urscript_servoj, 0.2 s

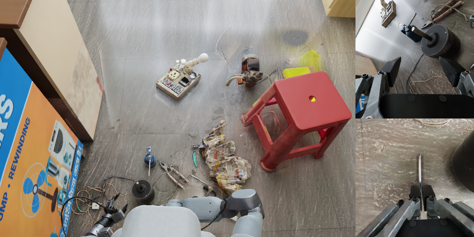R joints -23 73 -81 79 39 -24 1, 219 127 14, 2 50 -87, 100 -4 0, 4. L joints 117 -64 -35 -111 31 -10 7, 264 237 194, 78 -31 -54, -62 -51 -60, 69. Camera 20 -23 1560, 46 1 -89, 5 -100 2
servoj([-0.4047, 1.2750, -1.4125, 1.3708, 0.6815, -0.4210, 0.0139]) # right
rq_move(245) # right
servoj([2.0464, -1.1186, -0.6070, -1.9442, 0.5489, -0.1728, 0.1290]) # left
rq_move(82) # left

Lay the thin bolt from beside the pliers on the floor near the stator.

servoj([-0.4080, 1.2768, -1.4134, 1.3586, 0.6775, -0.4044, 0.0102]) # right
rq_move(212) # right
rq_move(80) # left
